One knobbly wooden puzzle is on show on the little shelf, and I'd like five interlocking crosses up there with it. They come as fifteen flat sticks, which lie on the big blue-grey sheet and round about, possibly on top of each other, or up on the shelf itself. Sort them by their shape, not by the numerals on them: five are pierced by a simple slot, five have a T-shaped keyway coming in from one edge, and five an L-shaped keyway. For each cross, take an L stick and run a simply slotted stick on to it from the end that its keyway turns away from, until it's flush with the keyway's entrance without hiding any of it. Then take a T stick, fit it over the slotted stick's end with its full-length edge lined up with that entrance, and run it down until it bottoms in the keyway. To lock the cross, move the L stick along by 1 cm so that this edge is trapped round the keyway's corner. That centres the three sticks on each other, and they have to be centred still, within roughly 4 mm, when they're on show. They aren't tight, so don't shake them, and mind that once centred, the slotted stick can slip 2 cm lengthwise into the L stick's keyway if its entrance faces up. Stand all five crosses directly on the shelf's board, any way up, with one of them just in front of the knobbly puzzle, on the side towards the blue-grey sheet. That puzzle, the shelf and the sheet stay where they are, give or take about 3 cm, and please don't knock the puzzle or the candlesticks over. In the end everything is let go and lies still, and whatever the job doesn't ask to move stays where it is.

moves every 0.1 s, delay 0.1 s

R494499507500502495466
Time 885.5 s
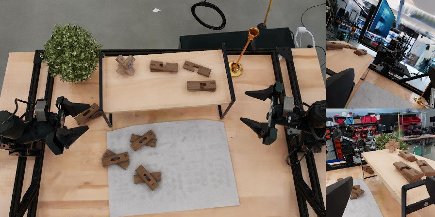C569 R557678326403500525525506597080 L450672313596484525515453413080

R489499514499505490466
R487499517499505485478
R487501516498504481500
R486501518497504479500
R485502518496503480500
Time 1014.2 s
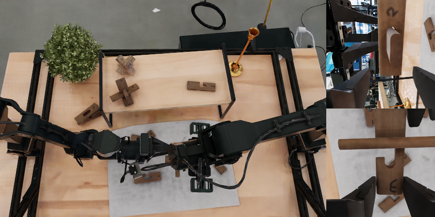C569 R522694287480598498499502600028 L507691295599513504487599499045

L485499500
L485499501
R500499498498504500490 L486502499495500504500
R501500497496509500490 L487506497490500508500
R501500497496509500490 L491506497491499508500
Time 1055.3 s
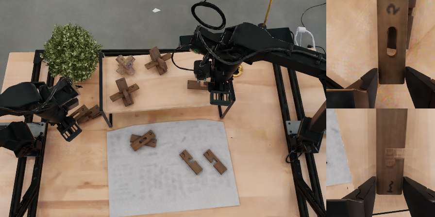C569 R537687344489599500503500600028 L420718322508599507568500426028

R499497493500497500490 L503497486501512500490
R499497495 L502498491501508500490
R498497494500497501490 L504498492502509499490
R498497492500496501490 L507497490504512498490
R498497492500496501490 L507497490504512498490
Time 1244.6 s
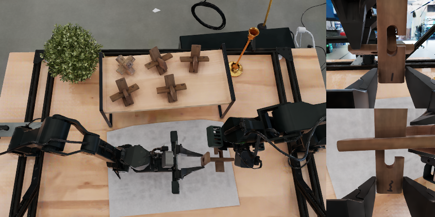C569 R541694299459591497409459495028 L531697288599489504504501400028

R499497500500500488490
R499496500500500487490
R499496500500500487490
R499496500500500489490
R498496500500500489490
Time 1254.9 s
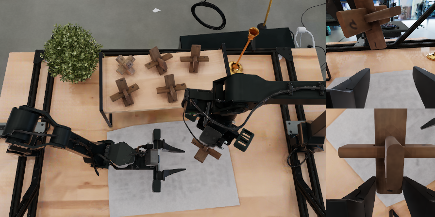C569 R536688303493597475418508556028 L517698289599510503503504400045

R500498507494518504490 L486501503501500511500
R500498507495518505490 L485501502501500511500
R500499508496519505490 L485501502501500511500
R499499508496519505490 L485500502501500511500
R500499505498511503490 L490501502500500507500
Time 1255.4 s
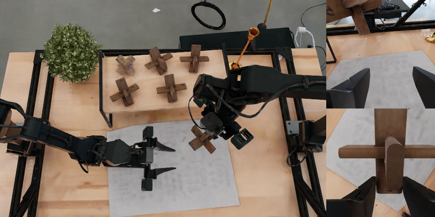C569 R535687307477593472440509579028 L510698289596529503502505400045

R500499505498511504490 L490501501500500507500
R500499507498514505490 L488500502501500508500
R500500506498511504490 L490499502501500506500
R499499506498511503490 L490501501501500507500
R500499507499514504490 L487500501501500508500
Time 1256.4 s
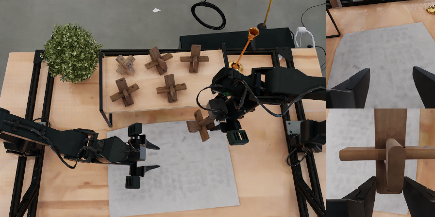C569 R534686313454587482478508597028 L498698291585552505501507400045

R500499507500514505490 L488499501500500508500
R500499506500512504490 L489500501500500507500
R500500506500512504490 L489500502501500507500
R500500508501513505490 L487499502501500508500
R499500507501512504490 L488499502500500507500
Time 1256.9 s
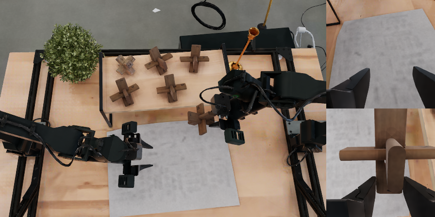C569 R534686316445583493498507600028 L493698291578562505500507400045

R499499507501512504490 L488500501500500507500
R500499507501514505490 L487499501500500507500
R500500507501512504490 L489499501501500506500
R500500508501512504490 L488499502501500507500
R500500507502513504490 L487499502500500508500
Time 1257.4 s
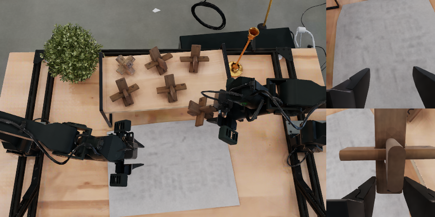C569 R534685320439579508520506598028 L486698292570572505499508400045

R500500506502512504490 L488499502500499507500
R500499507502513504490 L488500502501499507500
R500499508502514505490 L487499502501500508500
R500500507502512504490 L488499501500500507500
R500500507502512504490 L488499501500500506500
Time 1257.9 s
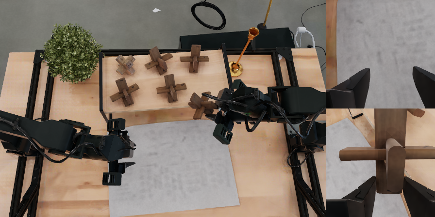C569 R533685323437573525541505591028 L480698292559580506499508400045

R500500507503512503490 L487500502501499507500
R500500506503512503490 L487499502501499507500
R500500506502511503490 L487499502500499505500
R500500505502510502490 L486499502
R500500505502509502490 L485500502499500502500
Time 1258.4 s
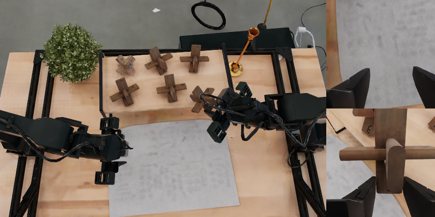C569 R533684326439568540557504582028 L473697293551586507499508400045

R500500506502509502490 L485500501499500503500
R500501504501506502490 L489499501
R500500503501506501490 L489500501
R500501503502508501490 L488499502499499500500
R500501505502510501490 L485500502
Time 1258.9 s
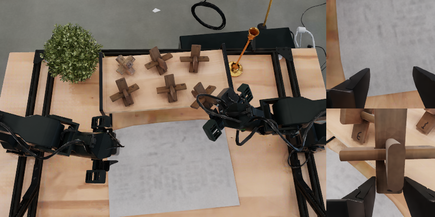C569 R533685328443565549567503574028 L467697293549587506499507400045

R500500505502510501490 L485500503498499500500
R500500503501506500490 L490500501
R500501503501506500490 L490500502
R500501504500508501490 L487499501
R500500505501510501490 L485499502499499500500
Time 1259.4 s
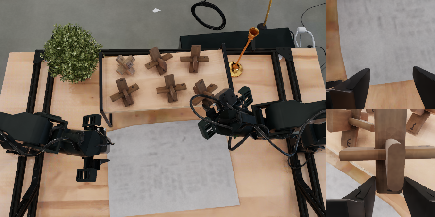C569 R533685330449563559577502564028 L461697294549587504500505400045

R500500505501510500490 L485500502
R500500503501507500490 L489500502499499501500
R500500502500506500490 L490500501
R500501503500507500490 L490499501498500500500
R500501504500508500490 L490499501
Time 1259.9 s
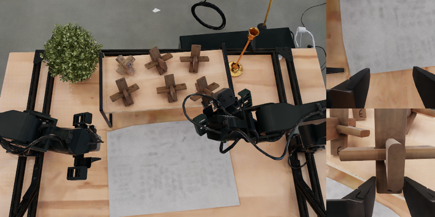C569 R533685332458562566585502553028 L454696295548587504502503400045

R500501503500507500490 L491500501
R500501503500506500490 L491500501
R500500502500505500490 L493500501499499500500
R500501503500506499490 L494500501
R500501503500507500490 L494500501
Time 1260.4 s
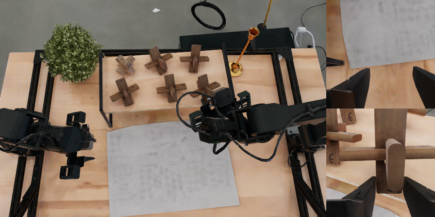C569 R532685333465562570590502543028 L450696295549587502502501400045

R500501503500507500490 L494500501
R500501502500506500490 L495500501
R500501502500505500490 L495500501
R500501502500505500490 L495500500
R500500502500505500490 L496500500499500501500
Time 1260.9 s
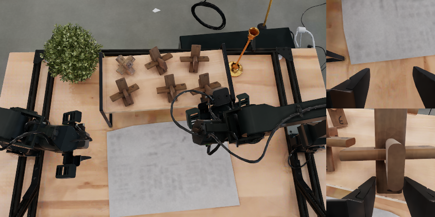C569 R532685334473562573594503533028 L448696295549587502503501400045

R500501503500505499490 L496500501
R499502504500505499490 L496499501
R499502505500505500490 L496499500
R499502505501505500490 L496500500
R499502505501506500490 L497500501
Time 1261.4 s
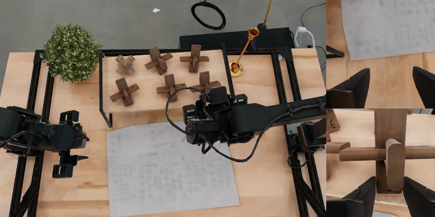C569 R532686336480562575597502524028 L446695295548588501502500400045

R498502504500506500490 L497500501
R499502502500504500490 L497500501
hold
hold
hold
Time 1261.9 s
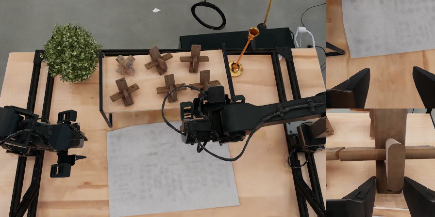C569 R531687337485562577598502517028 L444695295548588501502500400045

hold
R500502501
R501504501
R501504500
R500504499
R500504500
R500505500
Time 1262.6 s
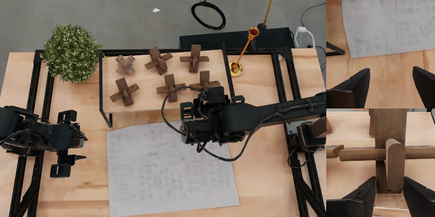C569 R532688337485562577598502518028 L444695295548588501502500400045

R500505500
R500505500
R501505500
R501505500
R500505500
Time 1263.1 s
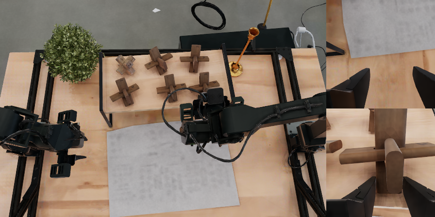C569 R532690337485561577598502518028 L444695295548588501502500400045

R500506499
R500500500
R500500500500500500490
hold
R500502500
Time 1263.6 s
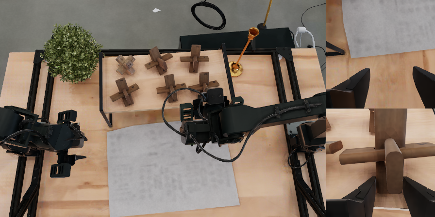C569 R531690338484561578598503517028 L444695295548588501502500400045

hold
R500502499
R500501499500500500516
R501501500500500500516
R500501500500500500514
hold
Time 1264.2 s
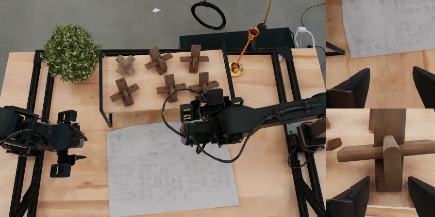C569 R531691337485561578598502518041 L444695295548588501502500400045

hold
hold
hold
R501496494
R502492489
R504479477
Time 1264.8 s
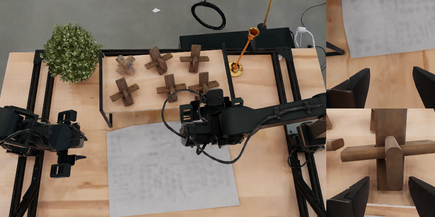C569 R531690336484561578598503518042 L444695295548588501502500400045

R505468468
R509474469498494497500
R512486476495488494500
R512496482493484491500
R512499485492484490500
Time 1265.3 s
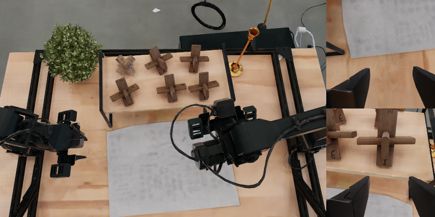C569 R536679323480565573596498528042 L444695295548588501502500400045

R512502487492484490500
R513503487492484491500
R513505487492483492500
R514506488492482492500
R514508488493482493500
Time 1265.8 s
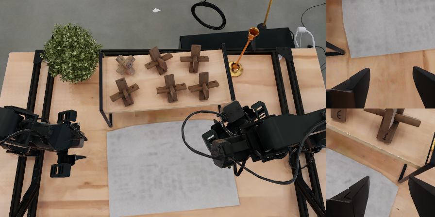C569 R543680317473578557583489555042 L444695295548588501502500400045

R514509489494482494500
R515510490494482495500
R515510489494481496500
R515510490494480496500
R514511490494480497500
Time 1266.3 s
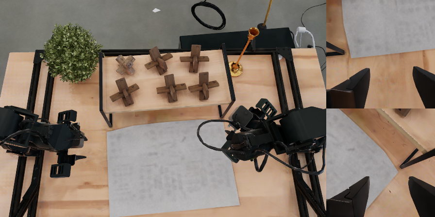C569 R550685312466586538560489579042 L444695295548588501502500400045

R515511490495481498500
R515511490496481499500
R514511491496480500500
R513511491497480501500
R508506494498488501500
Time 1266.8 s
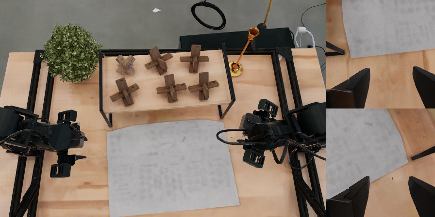C569 R558690307459589517529495596042 L444695295548588501502500400045

R507505495498489501500
R508506495498488502500
R508507495499487502500
R506505495499491501500
R505503496499494501500
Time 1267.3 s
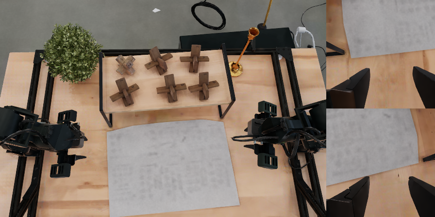C569 R562693305454589505509498600042 L444695295548588501502500400045

R504503496499495501500
R504503497500495501500
R504503498500495501500
R504502497500496501500
R503503497500496501500
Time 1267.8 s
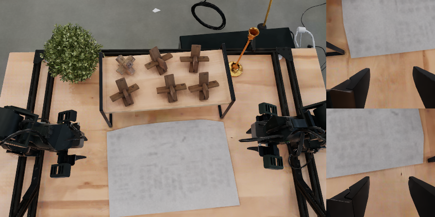C569 R564695303453588501500499600042 L444695295548588501502500400045

R502502498
hold
hold
hold
hold
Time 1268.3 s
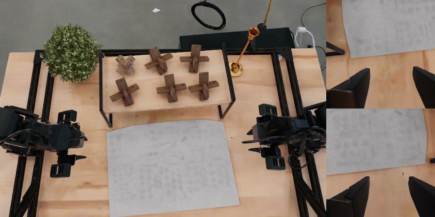C569 R565695303452588499497499600042 L444695295548588501502500400045

hold
hold
hold
hold
hold
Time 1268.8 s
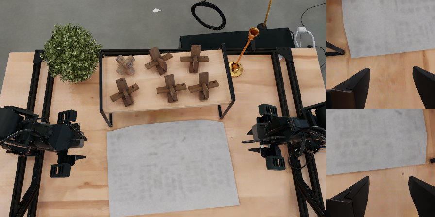C569 R565695303452588499497499600042 L444695295548588501502500400045

hold
hold
hold
hold
hold
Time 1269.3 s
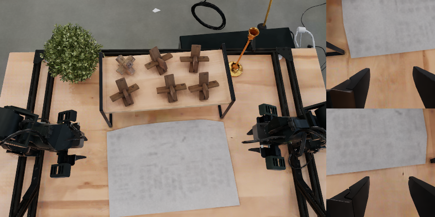C569 R565695303452588499497499600042 L444695295548588501502500400045

done
